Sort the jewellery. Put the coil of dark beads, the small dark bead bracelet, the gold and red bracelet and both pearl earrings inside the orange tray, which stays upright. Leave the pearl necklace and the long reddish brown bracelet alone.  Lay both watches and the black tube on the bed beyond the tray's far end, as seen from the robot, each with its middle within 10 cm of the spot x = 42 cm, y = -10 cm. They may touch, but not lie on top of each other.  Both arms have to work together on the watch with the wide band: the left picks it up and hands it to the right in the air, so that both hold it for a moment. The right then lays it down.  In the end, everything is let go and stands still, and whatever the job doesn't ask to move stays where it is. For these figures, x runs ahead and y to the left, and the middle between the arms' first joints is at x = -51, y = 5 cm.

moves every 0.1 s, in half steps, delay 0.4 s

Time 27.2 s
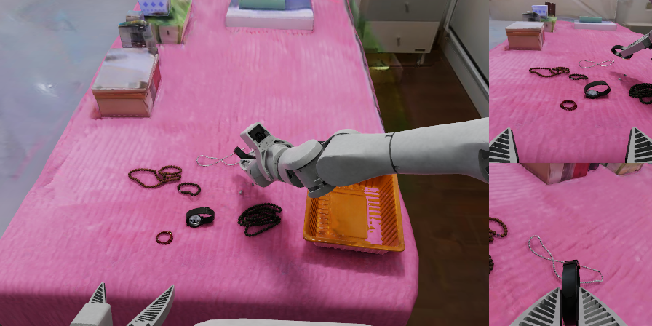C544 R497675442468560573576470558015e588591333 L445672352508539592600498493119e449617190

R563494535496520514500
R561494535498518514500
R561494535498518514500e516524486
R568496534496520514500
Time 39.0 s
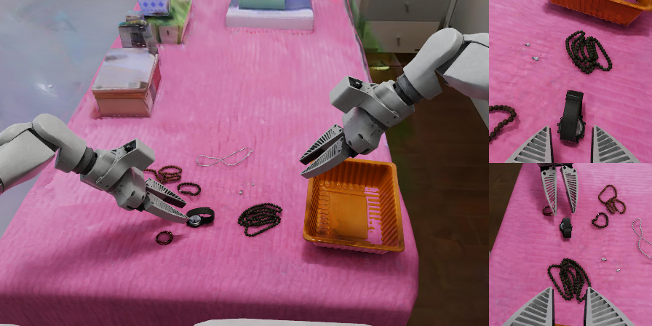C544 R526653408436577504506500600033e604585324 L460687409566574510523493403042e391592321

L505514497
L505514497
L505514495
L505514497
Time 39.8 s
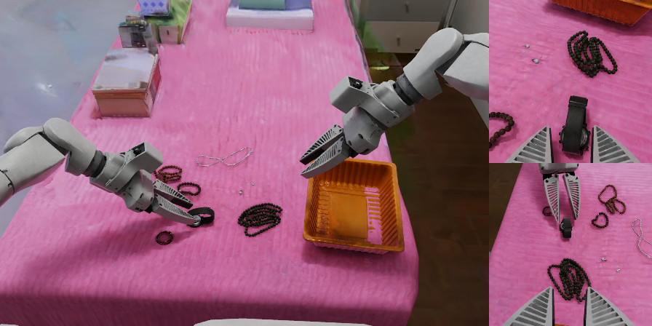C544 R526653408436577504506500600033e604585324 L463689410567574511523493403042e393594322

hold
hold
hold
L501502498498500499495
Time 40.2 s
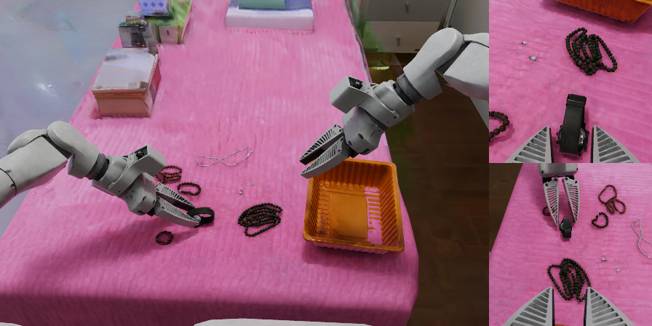C544 R526653408436577504506500600033e604585324 L464691409566574510523493403042e393593323

L501502498498500499495
L501502498500500500490
L501502498500500500490
L503502497500500500490
L503502497500500500490
L501502496500500500490
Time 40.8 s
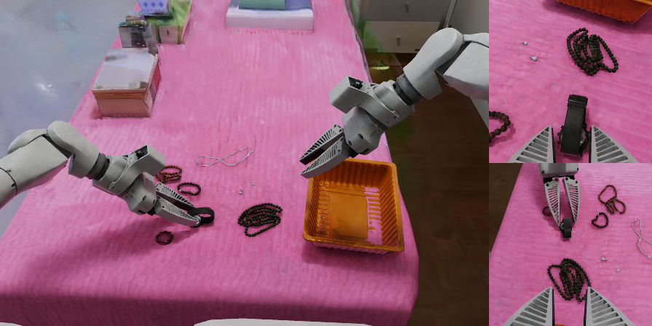C544 R526653408436577504506500600033e604585324 L464691410566574510523492403036e394593324

L499504496498500499490
L499504496498500499491
L501504496498500501491
L501504496499500502495
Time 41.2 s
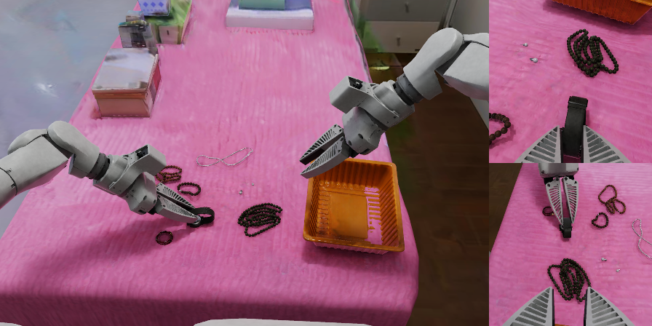C544 R526653408436577504506500600033e604585324 L464691410567574511523493403021e394593323

L499504496500500500495
L499504496500502500495
L499504498498500499505
L499504496
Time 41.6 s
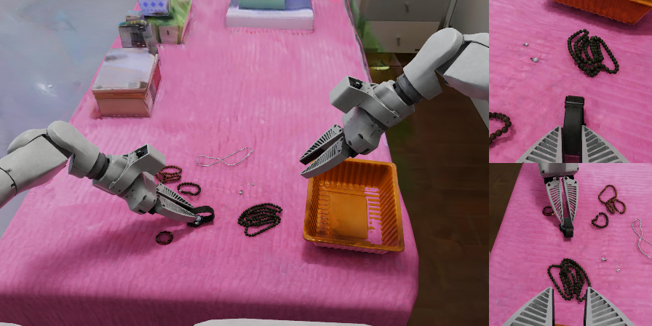C544 R526653408436577504506500600033e604585324 L464691410567574511523493403018e394593323

L499504496
L499504496
L499504496
L499504496
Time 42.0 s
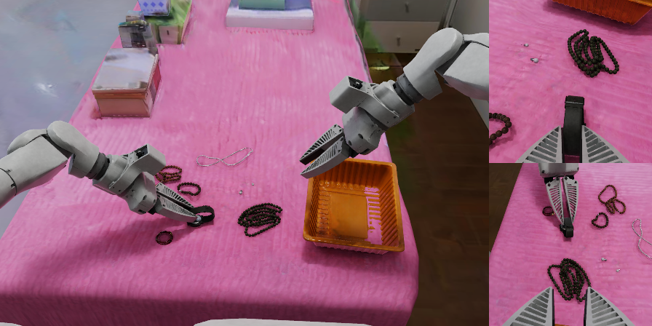C544 R526653408436577504506500600033e604585324 L464691410567574511523493403018e394593323

R500500500500500500531 L499494496
R500500500500500500531 L499484496
R500500500500500500516 L505470497501502502500
L508460500
L523454506506506502500
L535456509508508502500
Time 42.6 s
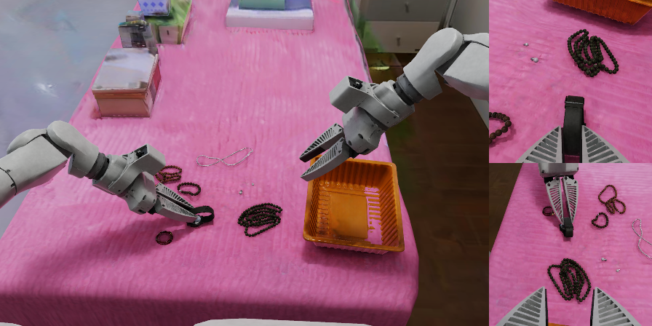C544 R526653408436577504506500600047e604585324 L464691410567574510524493403018e393593323

L550460513511510505500
Re498486501 L558462517513512505500
Re498486501 L545472512510510503500
R497492505 L546476512510510503500
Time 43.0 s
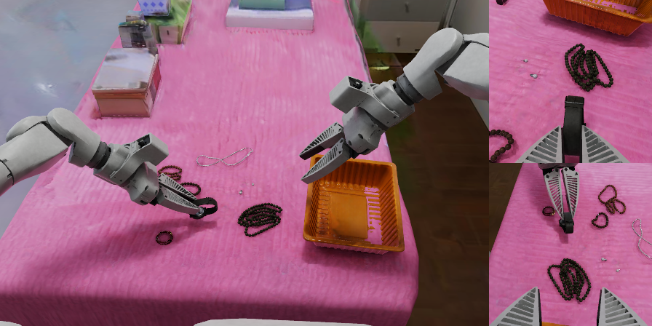C544 R526653408436577504506500600062e604585324 L468683410566574510521495402018e393590323

R495496503 L556476517513512505500
L554476514513512505500
L554474514513512505500
L560474516513512505500
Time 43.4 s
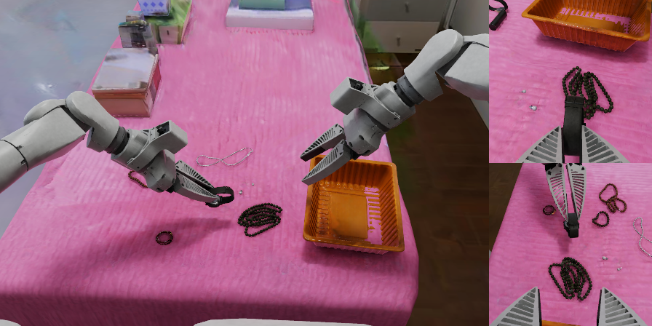C544 R526654408436577504506500600062e604584324 L477676413566575511514502401018e395588325

L547482510510508503500
R494502509503500503500 L541484509507508504500
R492506516507500504500e500500500 L544482514509508504500
R486514523516498510500e511512490 L546480512507506504500
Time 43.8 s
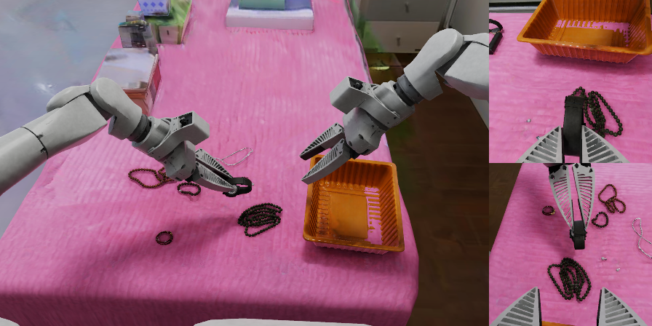C544 R526654408436577504506500600062e604584324 L489671416564575513506512401018e399586329

R482514530525498515500 L536486512505504503500
R477526525523498514500 L526490511
R474534520520498511500 L518494509503502503500
R480522511513498507500 L509498506
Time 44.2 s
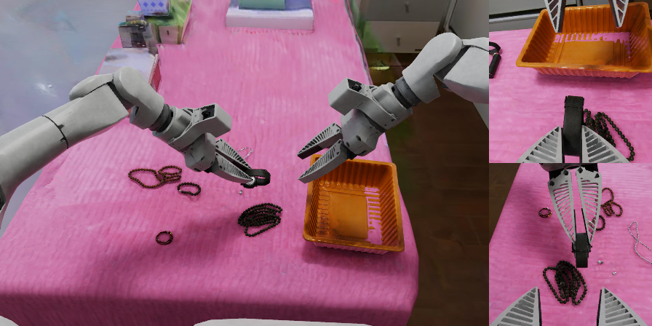C544 R524654411434575508506495600062e605584323 L498666418564576514500518402018e403585332

R483522504 L501502504
R480522507 L495504503
R480524507 L495504503
R489514503 L495504503
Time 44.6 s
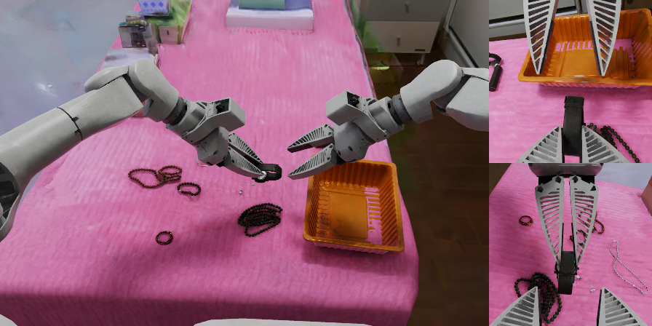C544 R520657417428567518506480598062e607589321 L504664419564576514498520402018e406584335

R489510501 L495504503
R489510503 L495504503
R489512503 L495504503
R491510504 L496504501
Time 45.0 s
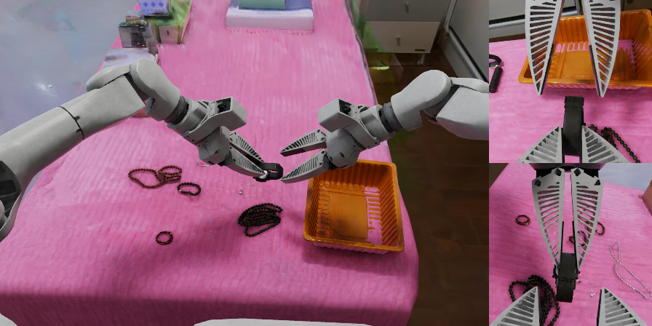C544 R516661418427565519506479598062e605592322 L505664420564576514497520402018e407584335

R491508502
R491508502
R491508502
R491508502
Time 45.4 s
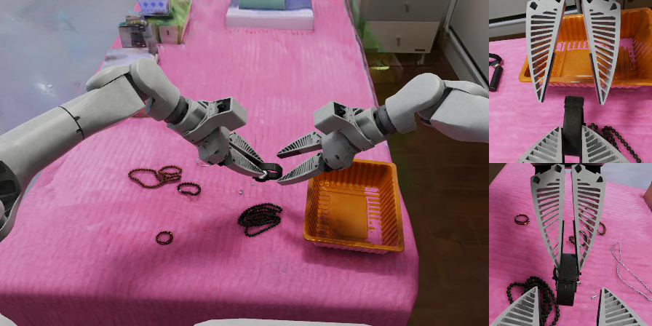C544 R514664419427566519506479598062e604593323 L504664420563576514497520402018e407584335

R494506500
hold
hold
hold
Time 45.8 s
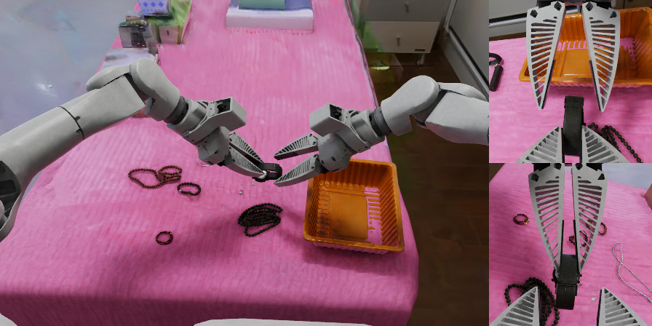C544 R512665419427566519506479598062e603594324 L504664420563576514498520402018e407584335

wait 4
R502500501500500500495
R502500501500500500495
R500500500500500500490
R500500500500500500490
R500500500500500500490
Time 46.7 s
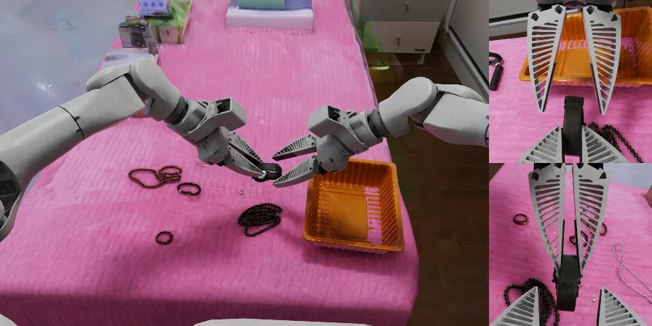C544 R512666419427565519506479598062e602594324 L504664420563576514498521402018e407584335

R500500500500500500490
R500500500500500500490
R500500500500500500490
R500500500500500500490
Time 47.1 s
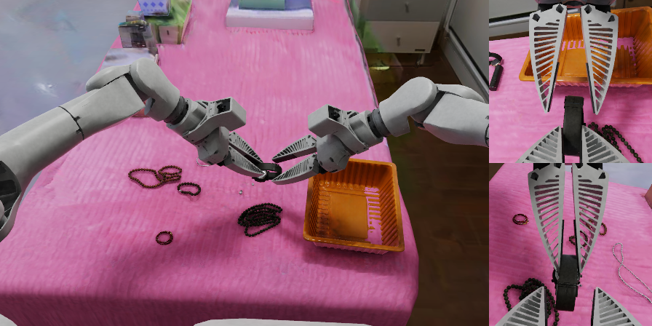C544 R512666419427565519506479598049e602594324 L504664420563576514498521402018e407584335

R500500500500500500490
R500500500500500500490
R500500500500500500490
R500500500500500500490
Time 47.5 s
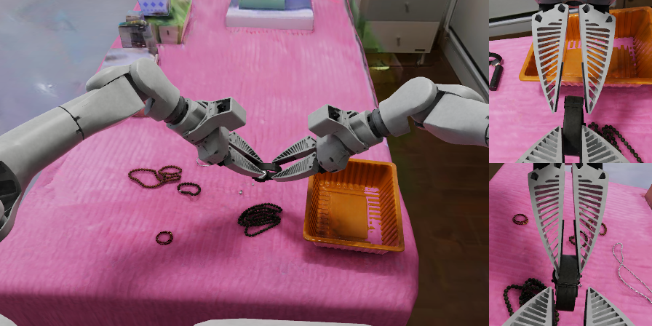C544 R512665419427565519506479598031e602594324 L504664420563576514498521402018e407584335

R500500500500500500491
R500500500500500500495
R500498500500500500495
R500498500500500500495
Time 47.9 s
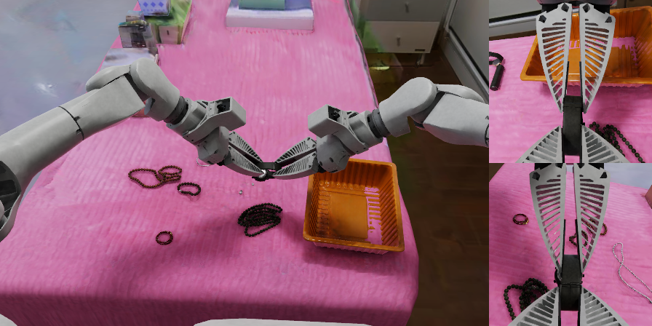C544 R512666419427565519506479598019e602595324 L504664420563576515498521402017e407584335

R500500500500500500505
hold
hold
L502500501500500500533
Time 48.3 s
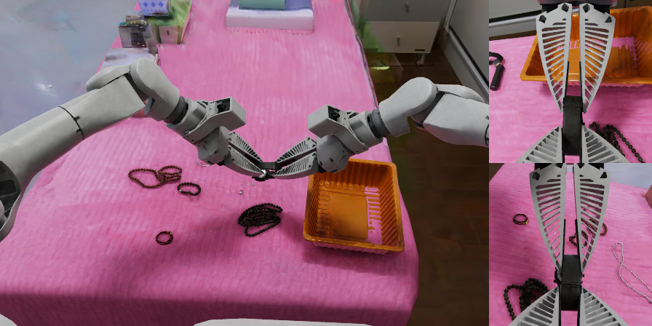C544 R512666419427565519506479598018e602595324 L504664420563576515498521402017e407584335

L502500501500500500533
L499500502501500498518
L499500504
L501498504
L500496506
L501496504
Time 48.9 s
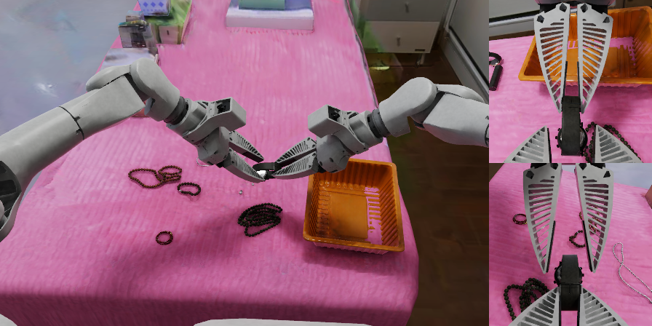C544 R512666419427565519506479598018e602595324 L504664420563576514497520402048e407584335

R511494499 L495490505
R520488495 L489482503
R535478493498504501500 L485474502
R543474493498508501500 L483468502
R553486518498520501500 L483470502
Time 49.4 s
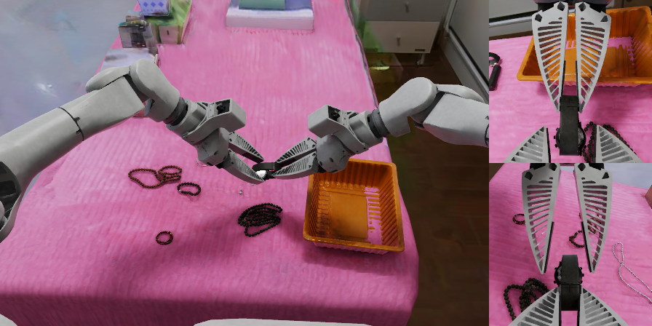C544 R512666419427565519506479598018e603594324 L504665419563576514497520402049e406584335

R555494541497530503500 L486474505
R546508555495536505500 L494482507
R534518560495538505500 L500488506
R516518533495522503500 L503492505
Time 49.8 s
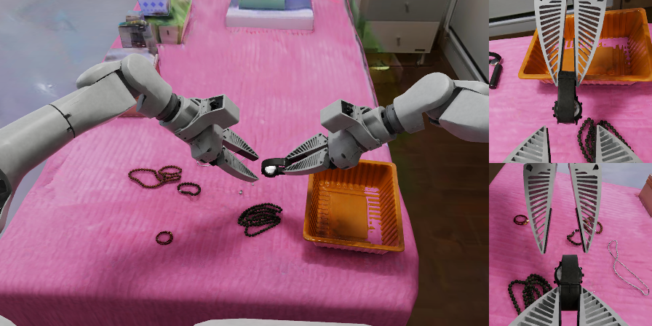C544 R518661419427565522511479597018e607592321 L500661418563576513497520402049e404583333

R511518530495522503500e498520499 L501492504
R512520549495534505500e496524501 L500492506
R515536545493538504500 L502492507e502486501
R513534545493536504500 L502492507e502484501
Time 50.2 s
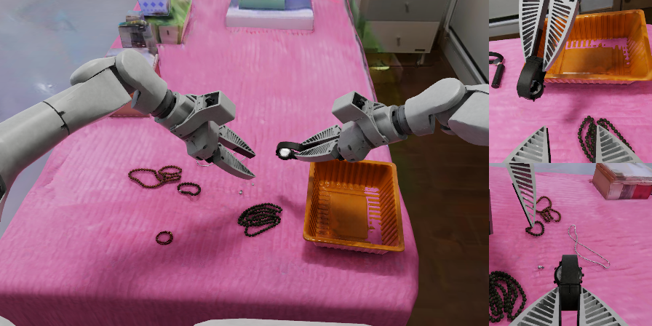C544 R526662431432563537534482592018e609593319 L499660418563576514497520402049e403582333

R506526547495536505500 L501486513
R508528548495538505500 L499488512
R507530545492536506500 L500492508
R505530545492536506500 L500492508
